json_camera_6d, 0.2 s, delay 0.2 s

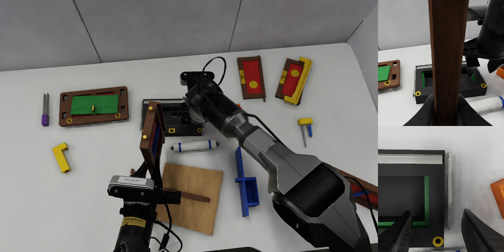R 27 -27 768, -1 13 99, 100 -2 2, 46. L -80 82 612, 11 -73 68, 99 12 -3, 16. Camera 760, 1 -37 -93
{"right": {"position": [0.027, -0.027, 0.768], "rotation": [-0.021, -0.991, 0.128, 1.000, -0.019, 0.015], "gripper": 0.046}, "left": {"position": [-0.080, 0.082, 0.612], "rotation": [0.059, -0.674, -0.737, 0.992, 0.121, -0.032], "gripper": 0.016}}

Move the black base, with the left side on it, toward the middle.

{"right": {"position": [0.030, -0.024, 0.790], "rotation": [-0.018, -0.992, 0.127, 1.000, -0.016, 0.017], "gripper": 0.047}, "left": {"position": [-0.080, 0.082, 0.612], "rotation": [0.058, -0.675, -0.735, 0.992, 0.120, -0.033], "gripper": 0.000}}
